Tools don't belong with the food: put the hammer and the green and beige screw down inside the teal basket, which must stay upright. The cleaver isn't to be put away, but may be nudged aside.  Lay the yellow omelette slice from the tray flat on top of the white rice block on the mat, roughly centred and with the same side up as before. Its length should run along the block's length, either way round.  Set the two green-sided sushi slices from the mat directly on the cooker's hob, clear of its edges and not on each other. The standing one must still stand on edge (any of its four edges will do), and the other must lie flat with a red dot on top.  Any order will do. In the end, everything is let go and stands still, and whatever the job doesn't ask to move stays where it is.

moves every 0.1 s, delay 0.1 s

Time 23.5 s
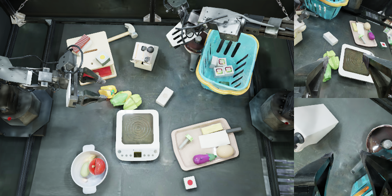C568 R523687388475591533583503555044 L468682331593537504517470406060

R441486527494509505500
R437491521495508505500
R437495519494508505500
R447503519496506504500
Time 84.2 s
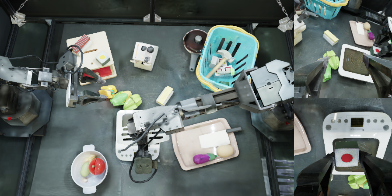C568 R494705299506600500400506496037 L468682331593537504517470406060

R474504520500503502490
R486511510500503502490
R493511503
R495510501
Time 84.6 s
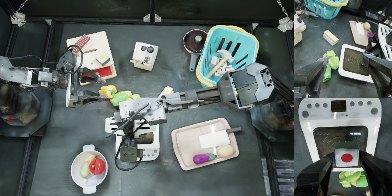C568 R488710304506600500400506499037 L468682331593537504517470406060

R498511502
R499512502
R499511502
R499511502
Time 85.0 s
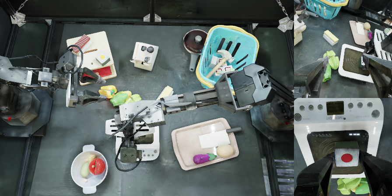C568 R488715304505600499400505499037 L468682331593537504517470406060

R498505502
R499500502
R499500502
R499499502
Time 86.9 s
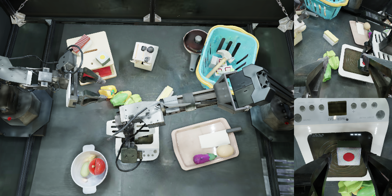C568 R489715304507600500400507499050 L468682331593537504517470406060

R515435489500507504494
R536448477500508505494
R553470463499507505500
R561485456500506504500
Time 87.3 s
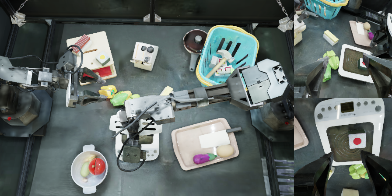C568 R498700298507600500401507509045 L468682331593537504517470406060

R564495456500506503500
R564498459500506503500
R564499460499506503500
R564500460499506503500
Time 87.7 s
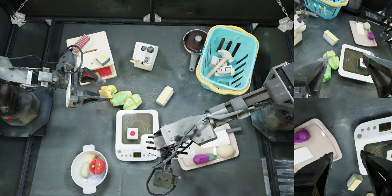C568 R521701283506600500402506518045 L468682331593537504517470406060

R564500460499507503500
R565502460499507502500
R565503460500506502500
R564504461500506502500
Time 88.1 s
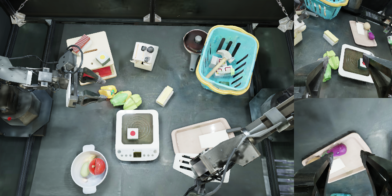C568 R544703269505600500404505528045 L468682331593537504517470406060

R564505461499506502500
R563504461499505502500
R560504464499505501500
R555504466499505501500
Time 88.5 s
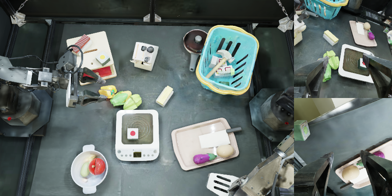C568 R566706255505600501407504536045 L468682331593537504517470406060

R546503472499505502500
R539502475499503502500
R529501482499502501500
R522501486499502501500
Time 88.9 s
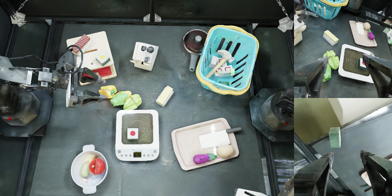C568 R579708247504600500409504541045 L468682331593537504517470406060

R511502492
R505501496
hold
hold
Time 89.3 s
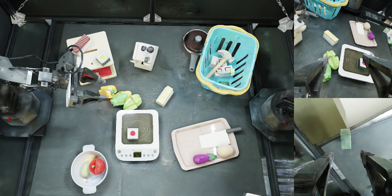C568 R583708244504600500409503542045 L468682331593537504517470406060

hold
R500513501500498501500
R501523503500497501500
R501520504501497500500
R500519502
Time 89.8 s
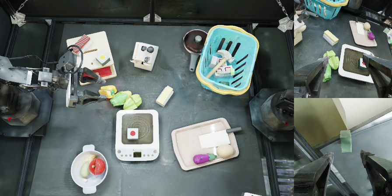C568 R584713245503600499409503541045 L468682331593537504517470406060

R500519502
R500518501
R500515501
R500511502
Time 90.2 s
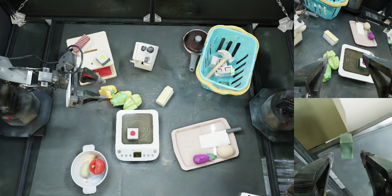C568 R584718245503600500409503541045 L468682331593537504517470406060

R500509502
R500509502
R500509501
R500510502
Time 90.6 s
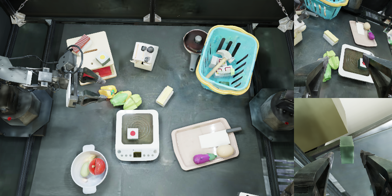C568 R584721245503600500409503541045 L468682331593537504517470406060

R499509501
R500507501
R499504501
R500502501500498500460
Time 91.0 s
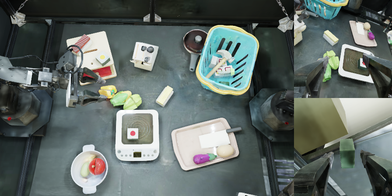C568 R584723245503600500409503541045 L468682331593537504517470406060

R500501501500498501460
R500501502500499501469
R500501502501499500479
R500501502501499500479
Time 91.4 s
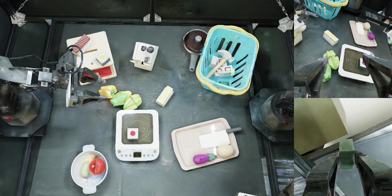C568 R584723245503600500408503540021 L468682331593537504517470406060

R500501501501499500479
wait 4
R500488501
R500476501
R499455498499499500490
R497437494497497501490
R482441506496495501490
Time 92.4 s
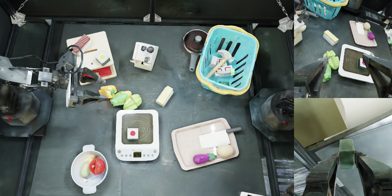C568 R584713247504600503407503538021 L468682331593537504517470406060

R468453519497494501490
R452472532497495501490
R443484539497497501490
R442492541497497501490
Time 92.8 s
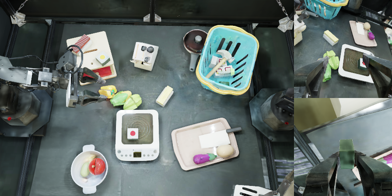C568 R571703256504600502404504528021 L468682331593537504517470406060

R443495543498496501490
R444496543498496501490
R444496542498496501490
R442498541499497501490
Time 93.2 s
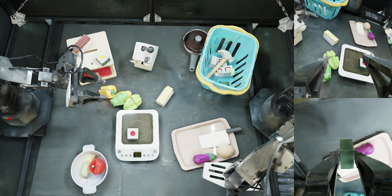C568 R553703271504600501402504520021 L468682331593537504517470406060

R442498542499496501490
R442498542499496501490
R442498543499496501490
R442498543499496501490
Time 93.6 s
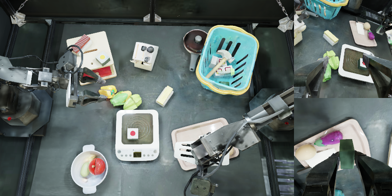C568 R534703286505600501401505512021 L468682331593537504517470406060

R442498543499496501490
R442497544499496501490
R443497544499496501490
R445496543499496501490
